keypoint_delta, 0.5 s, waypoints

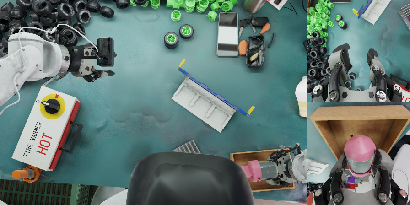R 379 1247 -3, -22 98 -2, 9 0 -100, 58. L -121 1015 282, 70 70 13, 3 16 -99, 35. Camera 1299, 0 99 17, 100 0 0

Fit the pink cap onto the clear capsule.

R500502500498501519502501479 L501500500501500496501499505
